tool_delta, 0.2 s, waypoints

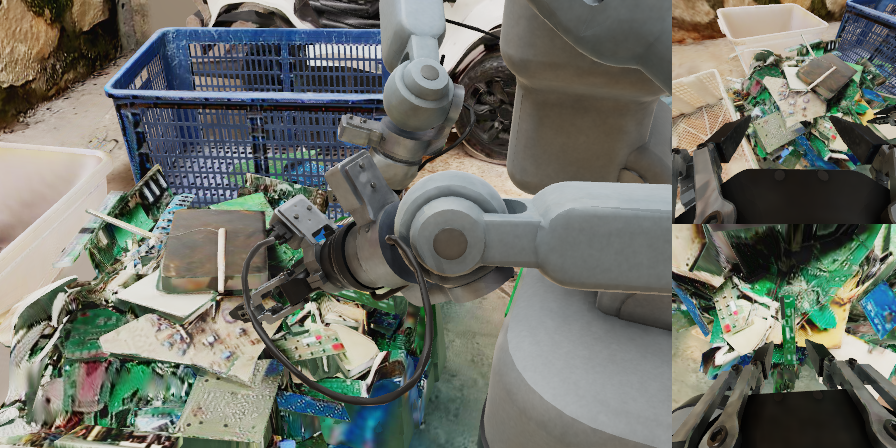R 33 667 945, -26 96 0, 1 0 100, 47. L -83 505 664, -61 61 50, 61 -4 79, 101. Camera 859, 0 53 85, 100 0 0

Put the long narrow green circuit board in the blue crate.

R495504525500499500499
